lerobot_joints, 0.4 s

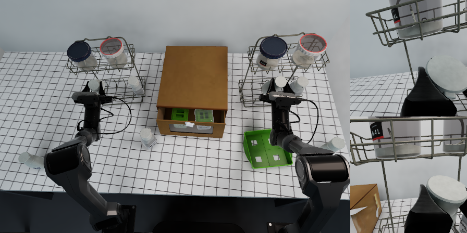R joints 7 113 -53 9 -64 4, 523 -275 201, 99 -3 12, -2 -99 -10, 41. L joints 19 110 -49 14 -59 2, 484 455 201, 98 18 4, 19 -96 -20, 42. Camera 1 7 915, 44 12 -89, 10 -99 -9
{"right_j1.pos": 6.8, "right_j2.pos": 113.0, "right_j3.pos": -52.8, "right_j4.pos": 8.9, "right_j5.pos": -64.0, "right_j6.pos": 3.5, "right_grip.pos": 41, "left_j1.pos": 19.2, "left_j2.pos": 110.1, "left_j3.pos": -49.3, "left_j4.pos": 14.3, "left_j5.pos": -58.5, "left_j6.pos": 1.9, "left_grip.pos": 42}

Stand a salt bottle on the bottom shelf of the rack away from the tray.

{"right_j1.pos": 3.7, "right_j2.pos": 113.7, "right_j3.pos": -61.8, "right_j4.pos": 9.9, "right_j5.pos": -47.7, "right_j6.pos": -0.6, "right_grip.pos": 0, "left_j1.pos": 17.1, "left_j2.pos": 109.9, "left_j3.pos": -57.7, "left_j4.pos": 28.9, "left_j5.pos": -44.5, "left_j6.pos": -17.7, "left_grip.pos": 0}
